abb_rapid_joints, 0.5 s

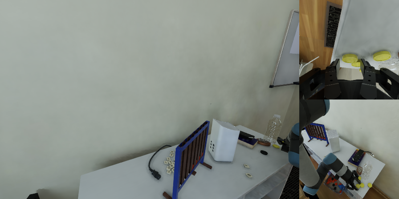R joints -243 -26 121 -229 -95 -175, 371 -479 21, 24 -67 -71, 94 34 0, 42. Camera 111 525 503, 90 -34 -28, -36 -93 0
MoveAbsJ [-242.8,-26.5,120.8,-229.1,-95.0,-174.9], vmax, fine, tool0;
g_MoveTo 41.6;

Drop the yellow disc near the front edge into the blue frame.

MoveAbsJ [-243.0,-26.5,120.8,-229.1,-94.9,-175.1], vmax, fine, tool0;
g_MoveTo 35.6;
